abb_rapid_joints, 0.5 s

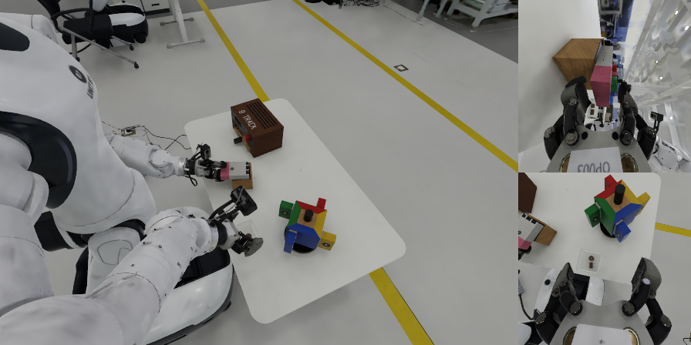R joints 22 -23 -73 -130 17 39 -20, 374 -264 217, 73 15 -67, 21 -98 1, 110. L joints 103 -83 -66 -70 0 -30 -1, 396 75 86, 91 -41 -10, 9 -4 100, 52. Camera 281 -559 865, 24 57 -78, 92 -39 0
T_ROB_R: MoveAbsJ [22.3,-22.9,-73.3,-130.3,17.0,38.8,-20.1], vmax, fine, tool0;
T_ROB_R: g_MoveTo 109.8;
T_ROB_L: MoveAbsJ [103.1,-83.1,-66.3,-69.6,-0.5,-30.4,-0.8], vmax, fine, tool0;
T_ROB_L: g_MoveTo 52.5;

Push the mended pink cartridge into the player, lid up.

T_ROB_R: g_MoveTo 110.4;
T_ROB_L: MoveAbsJ [102.1,-84.0,-66.2,-68.7,-0.1,-29.7,-0.3], vmax, fine, tool0;
T_ROB_L: g_MoveTo 12.4;
